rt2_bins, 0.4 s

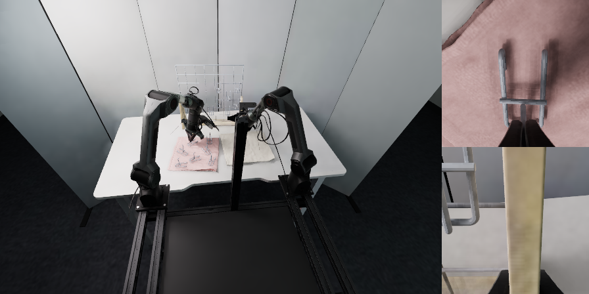R 475 -147 88, 91 -11 -41, -11 -99 1, 11. L 341 150 51, 1 19 -98, -78 -61 -13, 2. Camera -487 81 780, 71 -8 -70, -11 -99 0

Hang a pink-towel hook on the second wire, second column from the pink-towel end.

0 128 128 128 128 128 128 255 128 127 138 128 128 128 255
